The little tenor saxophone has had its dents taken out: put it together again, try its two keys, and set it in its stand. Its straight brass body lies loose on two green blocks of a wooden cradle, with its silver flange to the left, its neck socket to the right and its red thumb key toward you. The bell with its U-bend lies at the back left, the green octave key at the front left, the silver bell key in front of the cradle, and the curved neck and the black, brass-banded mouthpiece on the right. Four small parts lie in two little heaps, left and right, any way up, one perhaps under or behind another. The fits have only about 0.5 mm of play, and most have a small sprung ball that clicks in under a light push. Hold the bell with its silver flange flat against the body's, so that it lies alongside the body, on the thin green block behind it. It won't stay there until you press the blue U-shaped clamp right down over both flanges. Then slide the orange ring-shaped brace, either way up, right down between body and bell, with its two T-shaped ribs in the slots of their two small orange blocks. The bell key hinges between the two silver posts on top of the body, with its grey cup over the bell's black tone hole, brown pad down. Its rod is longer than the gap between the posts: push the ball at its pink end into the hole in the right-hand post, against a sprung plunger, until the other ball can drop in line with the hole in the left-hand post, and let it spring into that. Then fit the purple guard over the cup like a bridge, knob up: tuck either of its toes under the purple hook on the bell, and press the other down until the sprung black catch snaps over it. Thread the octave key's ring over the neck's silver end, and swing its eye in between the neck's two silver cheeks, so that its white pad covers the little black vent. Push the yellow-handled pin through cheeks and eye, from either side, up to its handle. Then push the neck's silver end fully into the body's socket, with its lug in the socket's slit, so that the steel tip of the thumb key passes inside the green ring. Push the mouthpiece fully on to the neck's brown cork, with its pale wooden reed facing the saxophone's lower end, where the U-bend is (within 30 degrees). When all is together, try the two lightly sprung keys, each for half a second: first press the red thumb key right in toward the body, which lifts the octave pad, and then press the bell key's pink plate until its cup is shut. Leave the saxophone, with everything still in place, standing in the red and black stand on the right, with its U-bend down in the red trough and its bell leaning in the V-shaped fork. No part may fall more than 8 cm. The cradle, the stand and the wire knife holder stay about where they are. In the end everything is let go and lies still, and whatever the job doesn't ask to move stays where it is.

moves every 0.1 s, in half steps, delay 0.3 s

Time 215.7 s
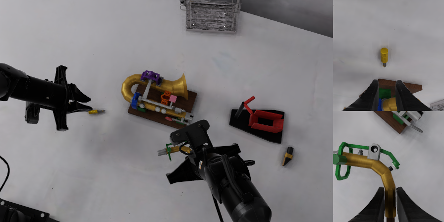C570 R517700298485593534591500540011 L449712334561579508489498599018

hold
hold
hold
L504514499498502501510
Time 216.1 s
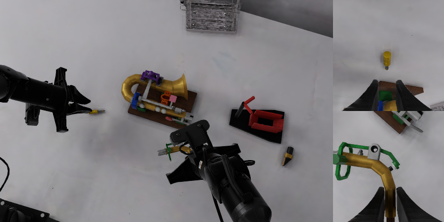C570 R517700298485593534591500540011 L449713334561579507489499599018

L506528498498502501510
L508534499500502500505
L508530499
L510524499
L509514497
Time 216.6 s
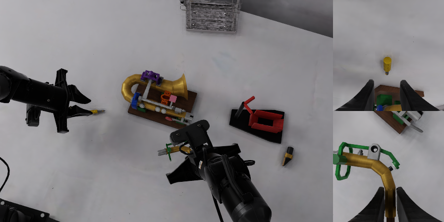C570 R517700298485593534591500540011 L449716334561579507489500599027

L512512498
L515512499
L515514499
L515514499
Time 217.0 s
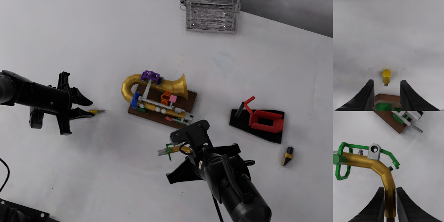C570 R517700298485593534591500540011 L449719334561579508488500599028

L513510500
L510504499
L508502499
L508500497
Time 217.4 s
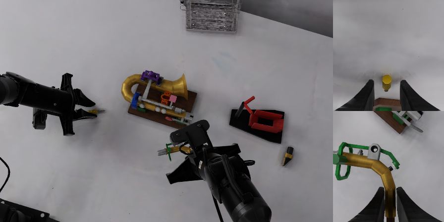C570 R517700298485593534591500540011 L451722334561579507488500599028

L506500498
L506500498
L506500498
hold
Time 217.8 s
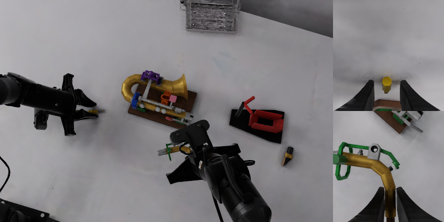C570 R517700298485593534591500540011 L451722334561579507488500599028

hold
hold
hold
R502504506503490508490 L498500501500500500473
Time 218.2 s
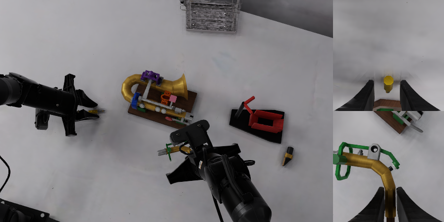C570 R517700298485593534591500540011 L452722334561579507489500599028

R503506509505482515490 L500500500500500500473
R504510511507476519490 L500500500500500500486
R503512508504478518490 L498498501500500500492
R500512506503480516490 L497476499503504501492
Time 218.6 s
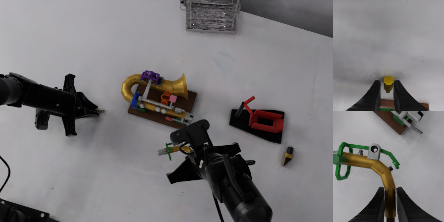C570 R517700298482592535590501543011 L452722334561579507489500599012

R499510504503482514490 L495454498504508501492
R501510502502486512490 L506450492513522502492
R500510500501488510490 L521458486520536502492
R501510497499490509490 L529468486525542500492
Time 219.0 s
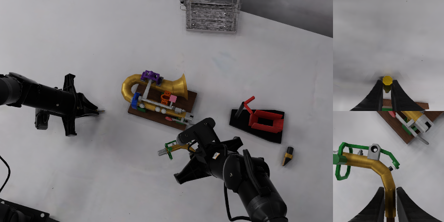C570 R517701300469588535584508554011 L452721334561579507490499599009

R501510496499490509490 L531472487528544501492
R500508494498492507490 L531472487530546500492
R497508491496492508490 L531472487530546500492
R497508491496494506490 L529472487530546500492
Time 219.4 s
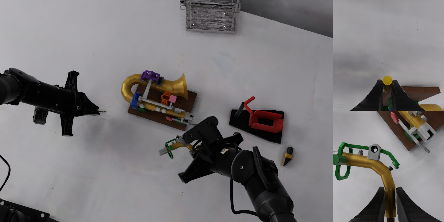C570 R517701302463586536580510559011 L454716332561579504506490599009

R498508488494494506490 L529472487530546500492
R496508489494496506490 L530474489530546500492
R496506489494496506490 L532474489529546498492
R496506489496496506490 L531472487529546498492
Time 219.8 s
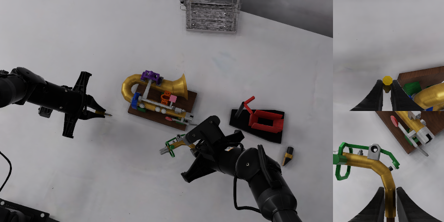C570 R518701303460584536578510562011 L459714330561579502528476593009

R496506489496496506490 L529472487531546498492
R497506491495496504490 L529472487531544498492
R497504492 L529472487531544498492
R499502496 L529472487531546498492
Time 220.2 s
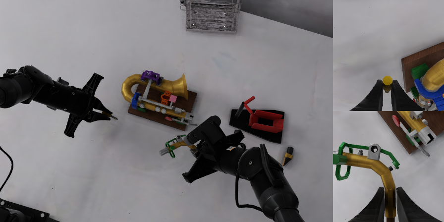C570 R518702303458584535576512563011 L464711328561579499548464580009

L529472487531546498492
L529472487531546498492
L529472487531544498492
L529472487531544498492
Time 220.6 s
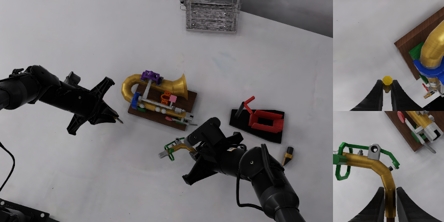C570 R517703301456584533575514564011 L468709325562579497564452560009

L529472487531546498492
L529472487532546495492
L529472487532546495492
L529472487532544495492
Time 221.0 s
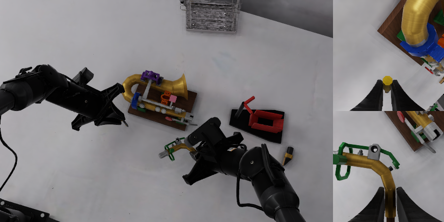C570 R517703301456584533575514564011 L473706323561579494575444536009

L529472487530544496492
L529472487530544496492
L529472487532544495492
L529472487531546493492
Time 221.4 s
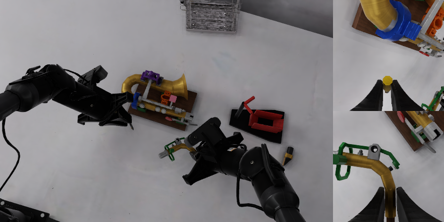C570 R517703301456584533575514564011 L477704321562578492579439510009

L529470487531546493492
L529470487531544493492
L529472487531544493492
L529472487531544493492
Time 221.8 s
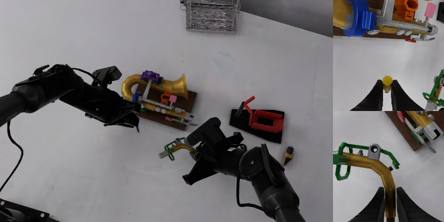C570 R517703301456584533575514564011 L482701319561578490576438482009

L529470487531544493492
L529470486531544493492
L529472486531544493492
L529472486531544493492
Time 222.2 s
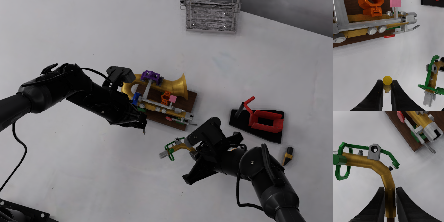C570 R517703301456584533575514564011 L487699317561578488567440457009

L529472487533544492492
L529470487533544491492
L529470486531544491492
L529472486531542491492
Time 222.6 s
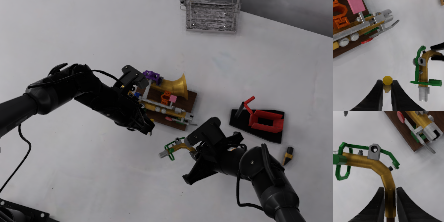C570 R517703301456584533575514564011 L491696315561578486553446434009

L529472486531542491492
L529474486531542491492
L529472487533542491492
L529474486531542491492
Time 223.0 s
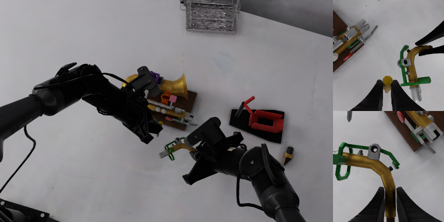C570 R517703301456584533575514564011 L496694313561577484534456417009

L529474486531544491492
L529476486531542491492
L529478486531542491492
L527482486529540492492
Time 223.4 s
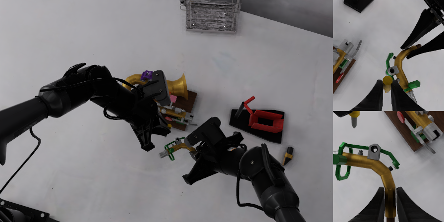C570 R517703301456584533575514564011 L501690311562577483512470405009

L523482488525536493492
L518486490521530495492
L513494493516522497492
L509504495513518495492
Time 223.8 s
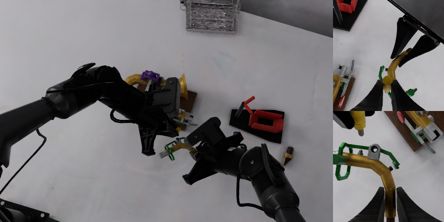C570 R517703301456584533575514564011 L506688309562577482490485402009

L506510498511514496492
L506512500511512496492
L506510498508508497492
L504506499
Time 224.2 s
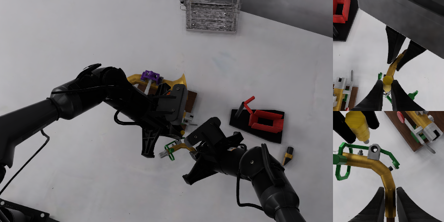C570 R517703301456584533575514564011 L508688307561577481477494403009

hold
hold
hold
L501504502
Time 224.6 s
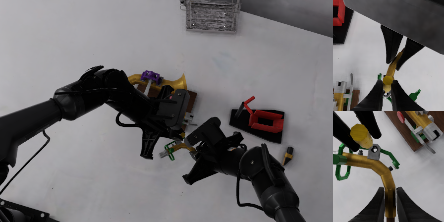C570 R517703301456584533575514564011 L508689307561577480472498404009

L498508505
L496510508
L496512508
L496512506
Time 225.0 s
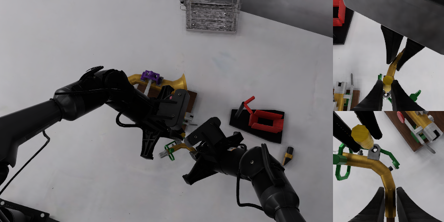C570 R517703301456584533575514564011 L508690307561577480472498404009

L496508506
L496504506
L498502505
L498500507
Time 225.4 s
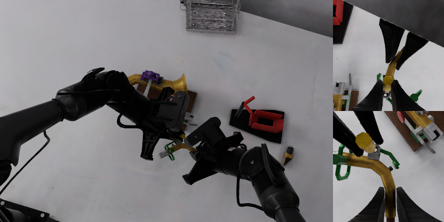C570 R517703301456584533575514564011 L508691307561577480471498404009

L496506506
L495512504
L496512501
L496514501498498501492
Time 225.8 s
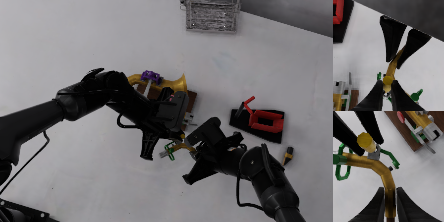C570 R517703301456584533575514564011 L508692307561577480471498404009

L496514501
L496512501
L496514501
L496516499
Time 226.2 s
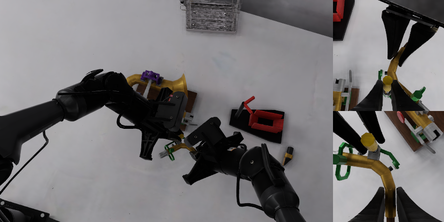C570 R517703301456584533575514564011 L508694308561577480472498404009

L496514501
L494514500
L494516500499500503492
L494514502
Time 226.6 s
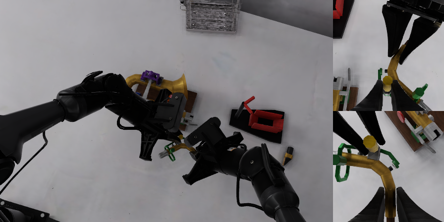C570 R517703301456584533575514564011 L507696308561577480473497404009

L494516500
L494518500
L494516500
L494514500
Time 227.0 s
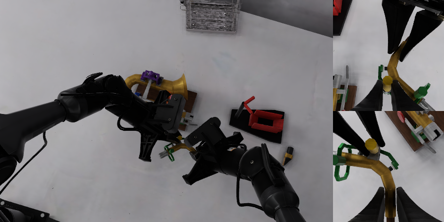C570 R517703301456584533575514564011 L507697308561577480473497404009

L494514500
L494514500
L494514500
L494512500
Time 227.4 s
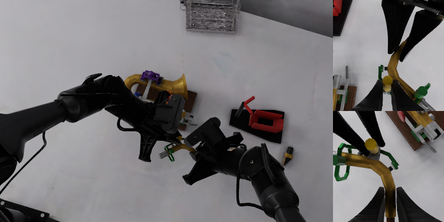C570 R517703301456584532575515564011 L507698308562576480473497404009

L494510500
L496510499
L496508499
L499504498498500501514
L502498495500500500509
L501498496500500500506
L505488496
L484468503501498497500
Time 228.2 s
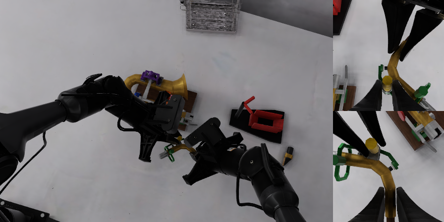C570 R517703301456584532575515564011 L506699308561577480473496404015

L461448510499494498500
L465452508
L457458509502482499500
L449464505502470499500
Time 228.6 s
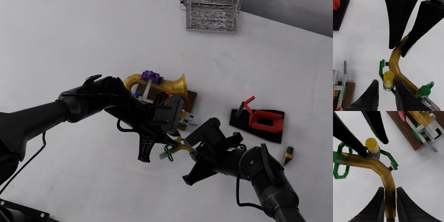C570 R517703301456584532575515565011 L505699308561577481475496403018

R512474504497512499490 L441468506502462499500
R522446509496524495490 L441470514504460499500
R525440510496528495490 L457472515504466499500
R532438508495532491490 L454472514504464499500
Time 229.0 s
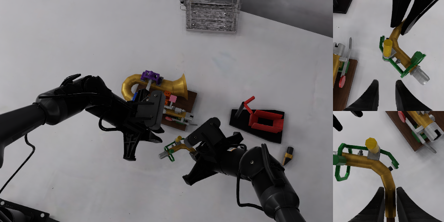C570 R517702301456584533575514564011 L495697309560579486485494401018

R534438507492536490490 L446472515504460501500
R539448509492542490490 L434472517504454501500
R544462512494546489490 L430472518504452501500
R544494512494546489490 L430474518504452501500
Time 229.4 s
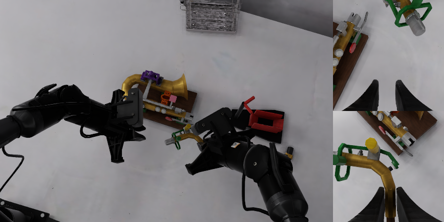C570 R522692304464585539586513550011 L485697310559581498506494400018

R543520514494546489490 L430474518504452501500
R541548515494544489490 L432474518504454501500
R541570519496542489490 L435474519506454500500
R531568515497530491490 L455476516506466500500
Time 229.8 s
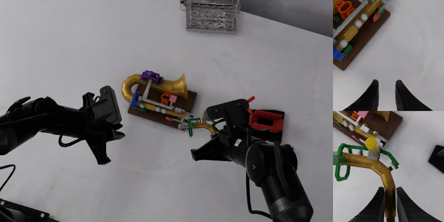C570 R529686306479588543596510526011 L472696312554583513531494405018

R525576510497526491490 L461476516506470500500
R520574510499522492490 L465476515506474498500
R519574510499520492490 L467476514506476498500
R515566507498516494490 L473476514508478497500
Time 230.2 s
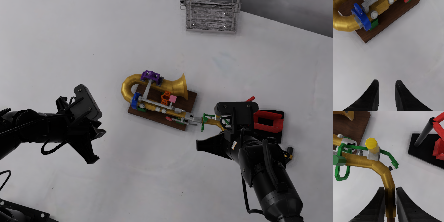C570 R535694308494590544600506503011 L461696313547585524552496415018

R510550505498510494490 L485476512508484497500
R499540504499506496490 L483476512508484497500
R489534506 L483476512508484497500
R487532505499502498490 L481476513508484497500
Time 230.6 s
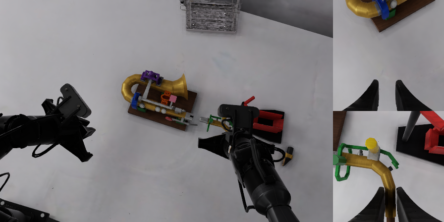C570 R539703310502590543599503490011 L455696314542586530562497422018

R487530505 L486476514507486495500
R487526505499500496490 L488476513507488495500
R487524507 L489476512507488495500
R486522507501500496490 L489476510508488497500
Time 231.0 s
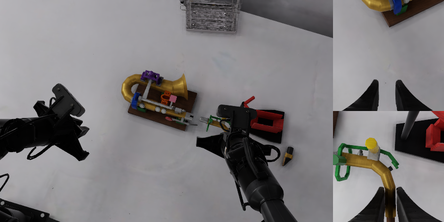C570 R538707311504590543599502486011 L451696314538587533568498427018

R488520508 L491476510508490497500
R490514508 L497476510508492497500
R492510507 L501476510507496495500
R493508505 L505476509507498495500
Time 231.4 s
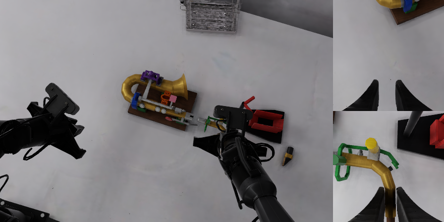C570 R537710311506591542599501484011 L448696315535587535572498431018

R493508505 L507476508507500495500
R493508505 L509476507507498495500
R494506502 L509476507507500495500
R496504501 L507480508507500495500
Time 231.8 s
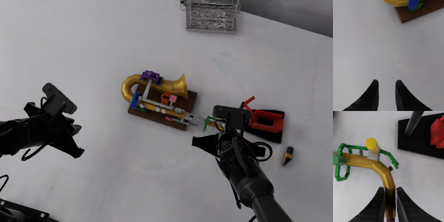C570 R537710311507590542599500483011 L447696315534587536574499433018

L507484508505500496500
L506490504
L503494503
L503496501
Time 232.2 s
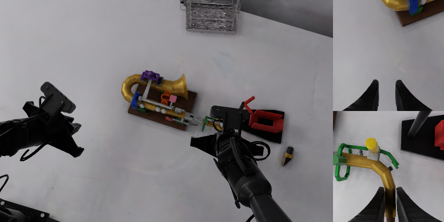C570 R536711312507590543599500485011 L447694316534586538575500433018

hold
hold
hold
hold
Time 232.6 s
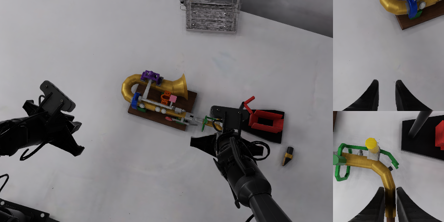C570 R536711312507590543599500485011 L448693316535585539575499434018

R496498499
R492498501
R490498501
R492498503
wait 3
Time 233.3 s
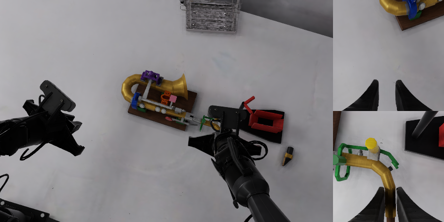C570 R534711312506590543599500486011 L448693316535585539575499434018

hold
R497498499
R492498501
R491498503
R489498504501500502490
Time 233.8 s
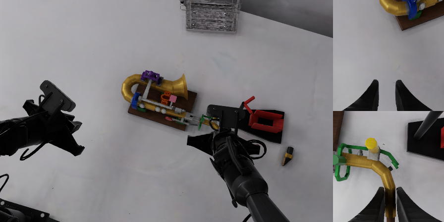C570 R534711313506590543599500486011 L448693316535585539575499434018

R485498505
R487498505
R485496505503498501490
R480494509
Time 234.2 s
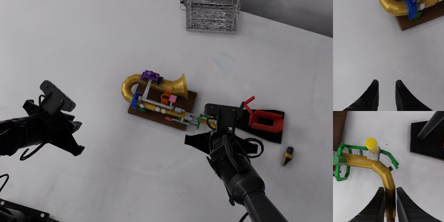C570 R532711313506590543599500485011 L448693316535585539575499434018

R482494509
R480494509
R480494509503498503490
R482494509
